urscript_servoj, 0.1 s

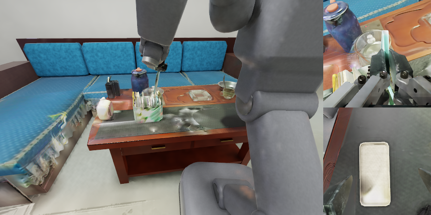R joints 33 30 -99 101 17 6 -51, 337 -218 129, -19 32 -93, 84 55 2, 88. L joints 171 -61 -93 -138 -52 -13 6, 238 449 349, 87 3 -49, -9 -97 -22, 8. Camera -485 389 550, 85 5 -53, 6 -100 0
servoj([0.5703, 0.5168, -1.7264, 1.7593, 0.2982, 0.1010, -0.8954]) # right
rq_move(1) # right
servoj([2.9795, -1.0632, -1.6309, -2.4025, -0.9107, -0.2293, 0.1034]) # left
rq_move(232) # left

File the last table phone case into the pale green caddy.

servoj([0.5340, 0.4756, -1.7425, 1.7401, 0.2929, 0.0658, -0.8537]) # right
servoj([2.9614, -1.0631, -1.8169, -2.3870, -1.2019, 0.0526, 0.1368]) # left
rq_move(255) # left
